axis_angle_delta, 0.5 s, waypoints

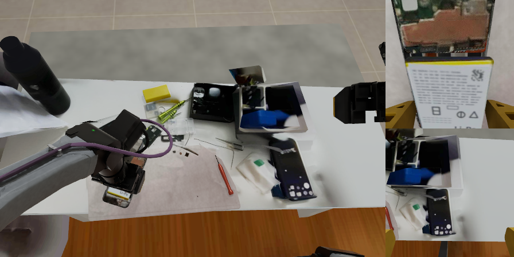R 279 -358 308, 47 -2 -88, -3 -100 0, 93. L 249 132 35, 1 -1 -100, -36 -93 0, 58. Camera 54 -4 719, 43 -7 -90, -8 -100 4

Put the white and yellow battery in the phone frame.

right position: 0.0 0.0 0.0
left position: -0.3 0.3 -1.5; rotation: 0.63 0.78 0.00 1.6; gripper: 5.3
